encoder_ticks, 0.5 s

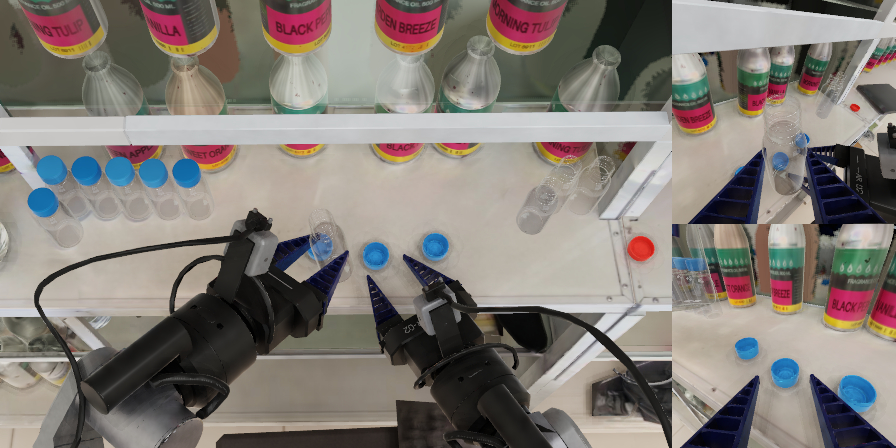R joints -6 -13 26 -105 -5 20 -86, 473 -20 33, 86 46 -21, 47 -88 0, 51. L joints -17 34 -11 -123 51 48 89, 461 56 156, 67 -67 -31, -64 -74 20, 39. Camera 139 61 1013, 38 -2 -93, -4 -100 0
1978,1902,2348,853,1989,2280,1073,51,1857,2435,1926,646,2630,2596,3061,39

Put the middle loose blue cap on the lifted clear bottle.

1954,1915,2345,900,1989,2262,1072,52,1857,2435,1926,646,2630,2596,3061,0
